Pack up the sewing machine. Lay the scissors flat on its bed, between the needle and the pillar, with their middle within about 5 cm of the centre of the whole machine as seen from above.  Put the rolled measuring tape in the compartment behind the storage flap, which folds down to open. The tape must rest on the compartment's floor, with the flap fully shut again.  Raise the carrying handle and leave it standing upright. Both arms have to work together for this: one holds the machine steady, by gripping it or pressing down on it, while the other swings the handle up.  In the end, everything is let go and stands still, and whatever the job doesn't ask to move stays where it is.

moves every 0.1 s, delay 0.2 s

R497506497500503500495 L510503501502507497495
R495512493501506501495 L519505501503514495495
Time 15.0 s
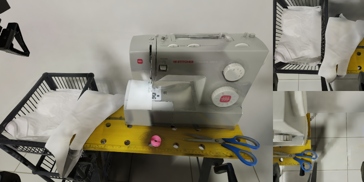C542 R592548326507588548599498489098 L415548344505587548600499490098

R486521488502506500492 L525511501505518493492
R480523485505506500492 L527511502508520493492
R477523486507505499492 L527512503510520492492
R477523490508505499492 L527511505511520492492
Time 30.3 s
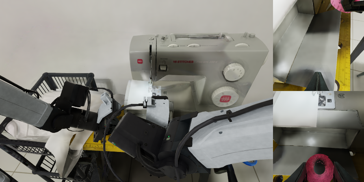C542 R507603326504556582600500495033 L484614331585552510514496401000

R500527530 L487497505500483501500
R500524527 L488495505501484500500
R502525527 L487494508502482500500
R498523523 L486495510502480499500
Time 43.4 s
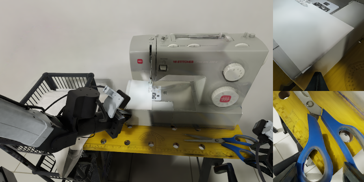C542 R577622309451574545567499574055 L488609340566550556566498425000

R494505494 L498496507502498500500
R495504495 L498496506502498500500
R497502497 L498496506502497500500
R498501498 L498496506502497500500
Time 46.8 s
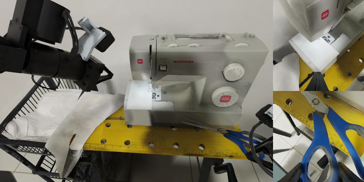C542 R566601300460582541585515551042 L479562338556563554567502426000

R507486511505519495490 L503491488488505508500
R505483514508519492490 L507480493489505507500
R502480519513520493490 L513479500491505505500
R500477525516522495490 L516486504491505504500
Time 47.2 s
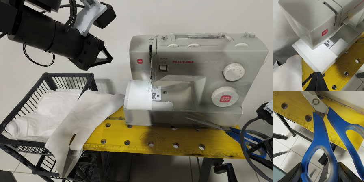C542 R565597299470584544591511541042 L481551340555566551567503426000

R499475530519524497490 L519494508491504504500
R491474533520524500490 L523503513491504504500
R484472537522523504490 L525507515492504503500
R476470541524523508490 L527509518493504503500
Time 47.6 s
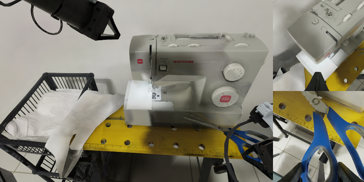C542 R561596297481586548594501535042 L487541347554568550566503425000

R481469543524521511490 L519510508494504502500
R475467545524521513490 L519515508494505502500
R468465547524521516490 L520519509494504501500
R462463550525522516490 L527519517495504500500
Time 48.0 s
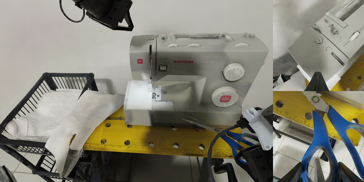C542 R558597295490586549595494530043 L494540356553569549566502425000

R464459552527520518490 L522518510495504501500
R467454554530517521490 L515513501496504500500
R468448555532514523490 L508505492497504499500
R469447556533513523490 L506500490498504498500
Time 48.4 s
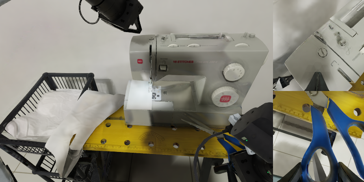C542 R555602293501590545597488523043 L500546363551572547566502425000

R469447556533513523490 L506500489498504498500
R470447556533513523490 L505500489497504498500
R470447556533512523490 L505501490498504499500
R470447556533512523490 L503501491498503499500
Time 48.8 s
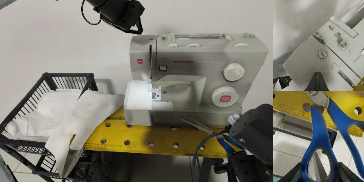C542 R555602293501590544597488522043 L500546363552572546566501425000

R470447556533512523490 L501501493
R470447556532512522490 L500501495
R470447556532512522490 L499501496
R470447556533512523490 L499501497
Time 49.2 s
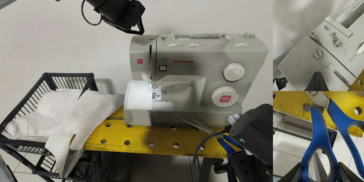C542 R555602293501590544597488522043 L501546362554572544564499423000

R470447556533512523490 L499501498
R500500500500500500490 L500500500
hold
R499499502
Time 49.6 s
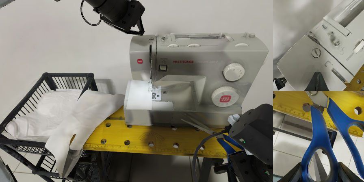C542 R555602293501590544597488522043 L501546361554572544564499423000

R499498504
R498497505503501502490
R498497506503501502490
R498497506503501502490
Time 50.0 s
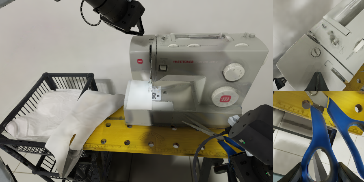C542 R555602292501590543597488522043 L501546361554572544564499423000

R498497506503501502490 L501498501
R497497505503501502490
R498497505503501501490
R499498504 L500502502
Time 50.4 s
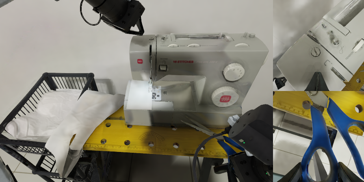C542 R555602293501590543597488522043 L501546361554572544564499423000

R500498503 L500503502
R501498502 L500503502
R501499502 L500503502
R501499501 L500503502
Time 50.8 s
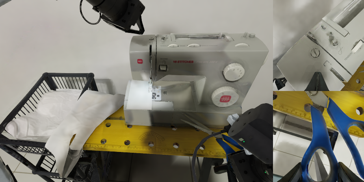C542 R554602293500590544597489522043 L501545361554572544564499423000

R501494500501505503490 L500503501
R501488499502510507490 L500503501
R500484497502514510490 L500502501
R500480496502518512490 L500502501
R497474502504512510490
R494470508506506507490
R485475517504503504490
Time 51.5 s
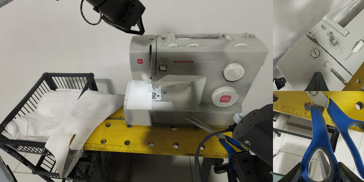C542 R554600292498590544599496514043 L501546361554572544564499423000

R479482522501503502490
R471490529499506501490
R466493534500509502490
R472492528502508504490
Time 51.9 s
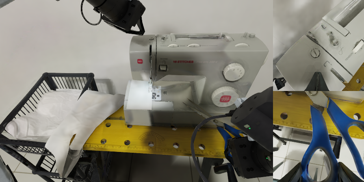C542 R551593296497587548600499509043 L501546361554572543564499423000

R472492529503510505490
R472491531504511505490
R475492529503510504490
R474495532502510504490
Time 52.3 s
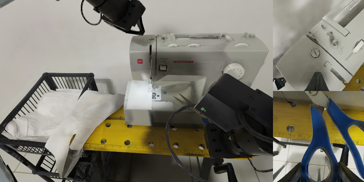C542 R542594305503589546600496501043 L501546361554572543564499423000

R476496534502511504490
R479496530502510504490
R479498532502509504490
R482498532501509503490
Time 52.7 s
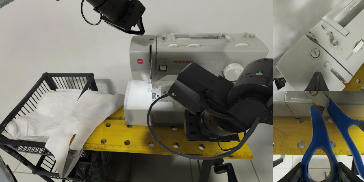C542 R534595314507588547600497491043 L501546361554572543564499423000

R484498530501508502490
R487499528501506502490
R491500523501505502490
R493500522501504501490
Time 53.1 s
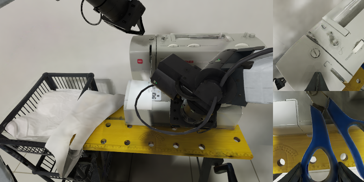C542 R529596324510588547598498483043 L501546361554572543564499423000

R492500519501503501490
R493499516
R495501512
R496503509
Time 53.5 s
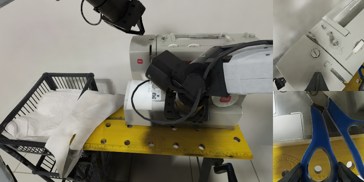C542 R527597329511587547598499479043 L501546361554572543564499423000

R497504506
R497506505
R498508504
R499509503
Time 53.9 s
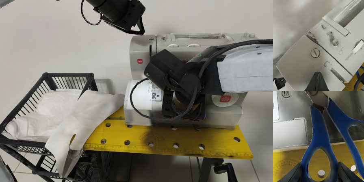C542 R526597331511587548598500478043 L501546361554572543564499423000

R500509502
R501508500
R502507499
R502507499
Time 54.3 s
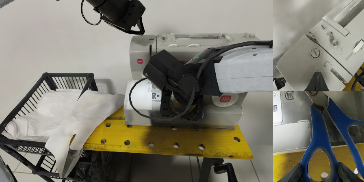C542 R525598333510587549598502478043 L501546361554572543564499423000

R502507499
R502507499
R502506499
R502503499
R501501499
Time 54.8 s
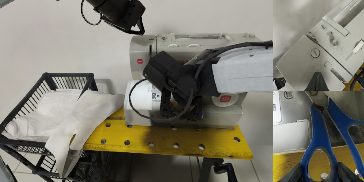C542 R525599333510587549597501478043 L501546361554572543564499423000

R501501498
R500501498
R500501498
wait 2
R500503497
R500505495498499499490
R500506495498498498490
R498506495498499499490
R498508495497499500490
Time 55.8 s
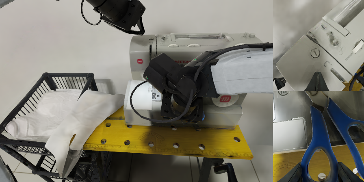C542 R526600332512587547597499478043 L501546361554572543564499423000

R499507496
R498505497
R497502498
R496501498
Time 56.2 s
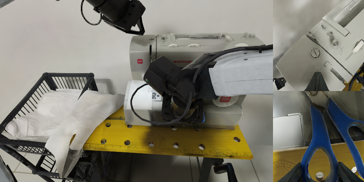C542 R527602331513588546598498478043 L501546361554572543564499423000

R497501498
R497501498
R497501499
R498501499
R498501499
R498501499
R498501499
R498501499
R498501499
R498501499
R498501499
hold
R499500500500500500514
R499500500500500500511
R499497500500500500508
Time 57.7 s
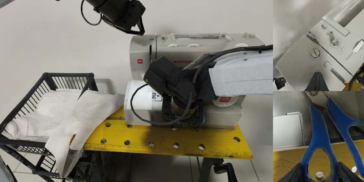C542 R527602331512588545598498478044 L501546361554572543564499423000

R501493502
R502481500
R502470498
R503463497504501499500
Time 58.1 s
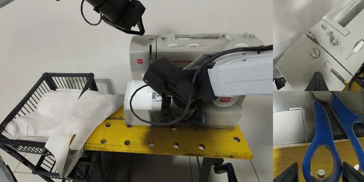C542 R526603330511589544598498479053 L501546361554572543564499423000

R505461496506502498500
R510455492506500498500
R514448490507498497500
R516442490507497496500
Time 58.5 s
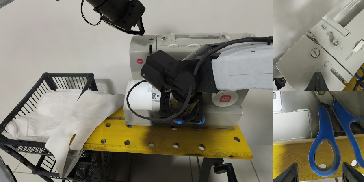C542 R525598329510589544598499480053 L501546361554572543564499423000

R521441491507496496500
R526443493507496495500
R531446494506496494500
R534447495506496493500
